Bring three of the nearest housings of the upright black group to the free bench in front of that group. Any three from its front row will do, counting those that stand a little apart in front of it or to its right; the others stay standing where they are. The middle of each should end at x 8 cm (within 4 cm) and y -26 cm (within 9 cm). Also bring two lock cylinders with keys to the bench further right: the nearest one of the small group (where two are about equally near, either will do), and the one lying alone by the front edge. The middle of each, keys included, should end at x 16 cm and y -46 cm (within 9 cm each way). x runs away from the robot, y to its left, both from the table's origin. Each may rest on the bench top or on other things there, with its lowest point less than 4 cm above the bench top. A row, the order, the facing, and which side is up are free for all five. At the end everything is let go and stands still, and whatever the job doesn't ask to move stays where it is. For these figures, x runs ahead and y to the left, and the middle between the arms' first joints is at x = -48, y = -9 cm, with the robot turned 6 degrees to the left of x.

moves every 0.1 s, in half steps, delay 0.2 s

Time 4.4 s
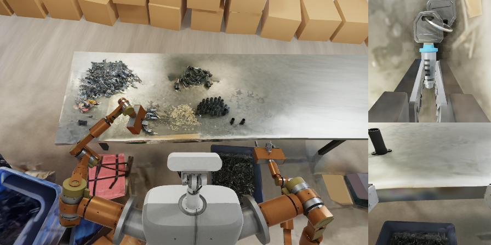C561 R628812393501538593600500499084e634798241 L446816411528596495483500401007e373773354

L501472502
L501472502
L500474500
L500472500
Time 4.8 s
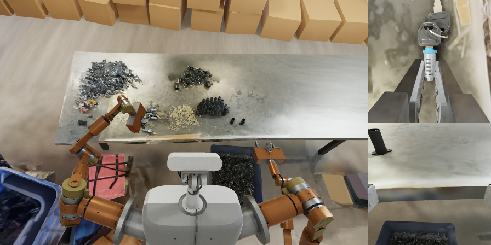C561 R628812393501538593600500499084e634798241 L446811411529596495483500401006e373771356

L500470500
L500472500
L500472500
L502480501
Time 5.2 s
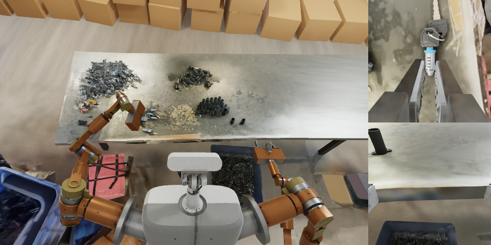C561 R628812393501538593600500499084e634798241 L446805411529596495483500401006e373769358

L501480502
L500476500
L500472500
L500472500
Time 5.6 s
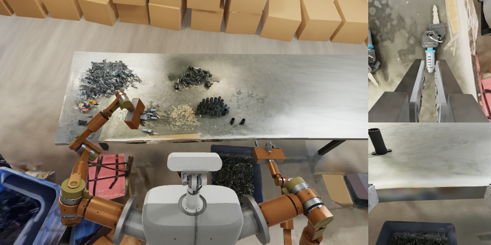C561 R628812393501538593600500499084e634798241 L446800411528596495483500401006e373767360

L499480502
L500492500
hold
hold
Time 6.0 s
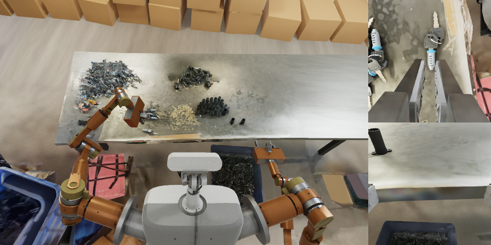C561 R628812393501538593600500499084e634798241 L446796411529596495483500401006e374765361

hold
L500510500
L500520500
L500524500
L500520500
L498518499
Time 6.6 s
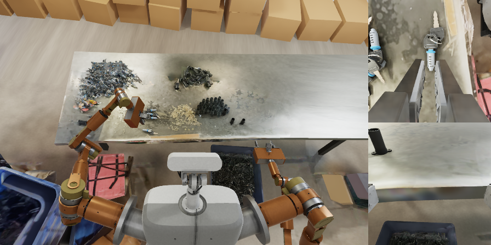C561 R628812393501538593600500499084e634798241 L446797411529596495483500401006e373766361

L498516501
L498514501
L498514499
L498512499
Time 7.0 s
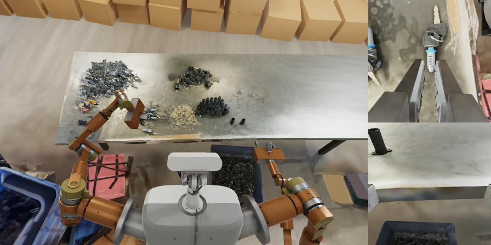C561 R628812393501538593600500499084e634798241 L445801411529596495483500401006e373767359

L498512499
L498510499
L498508501
L496506501
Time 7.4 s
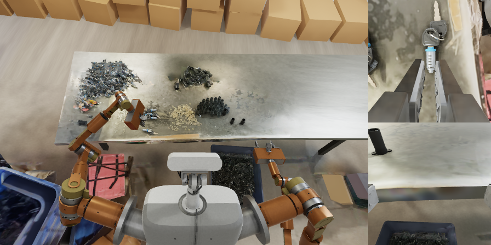C561 R628812393501538593600500499084e634798241 L445803411529596495483500401006e373768358

L496506501
L496504501
L496504501
L498504501
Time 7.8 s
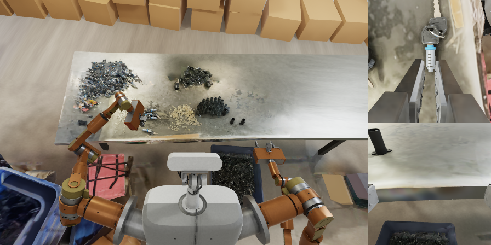C561 R628812393501538593600500499084e634798241 L445805411529596495483500401006e372769358

L498504501
L498504501
L496504499
L496504499
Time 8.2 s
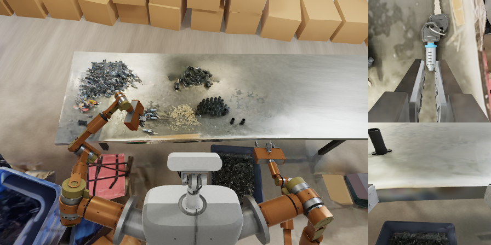C561 R628812393501538593600500499084e634798241 L444806411529596495483500401006e372769357

L498504501
L498504501
hold
L498504501
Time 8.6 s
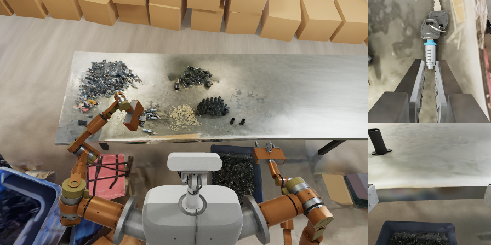C561 R628812393501538593600500499084e634798241 L443807411529596495483500401006e371769357

L498504501
hold
L500500500500500500526
L500500500500500500526
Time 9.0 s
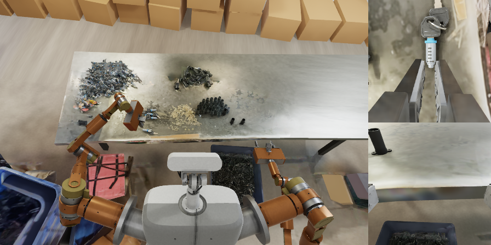C561 R628812393501538593600500499084e634798241 L443807411529596495483500401006e371769357

L498500499500500500508
hold
hold
hold
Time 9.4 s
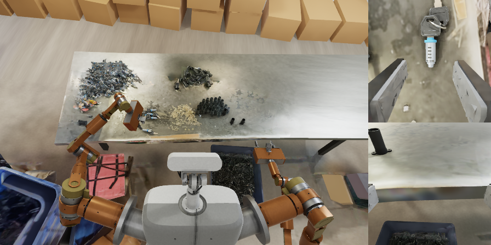C561 R628812393501538593600500499084e634798241 L443807411529596495483500401033e371769356

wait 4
L502510499
L505520497500498500500
L506524495
L505524497500498500500
L507524498
L507522498
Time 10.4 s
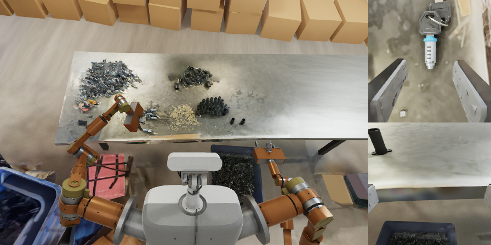C561 R628812393501538593600500499084e634798241 L443810411529596495484500401033e370771355

L507522498
L507522498
L507518498
L504514499
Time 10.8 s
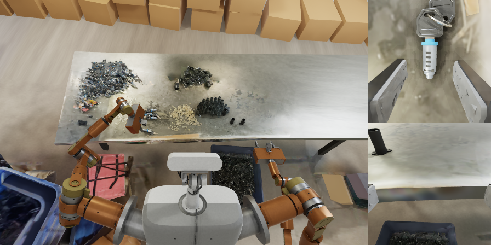C561 R628812393501538593600500499084e634798241 L444816411529596496485500401033e371773354

L502508501
L502506501
L502502501500498500475
L500500500500498500475
